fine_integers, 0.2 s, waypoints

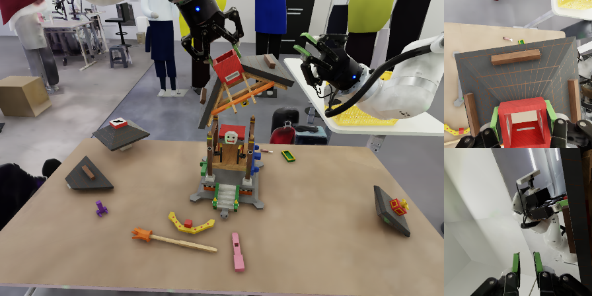R 501 -156 457, -12 85 51, -26 47 -84, 23. L 515 21 410, 26 -45 -85, 5 -88 48, 61. Camera -101 18 577, 82 1 -57, 3 -100 2
50082,-15568,45665,-10389,262,3004,2257,51455,2080,41033,26256,1620,3326,6142

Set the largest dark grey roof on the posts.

50081,-15574,45664,-10388,268,3005,2266,52308,1633,39071,27723,845,3343,2116
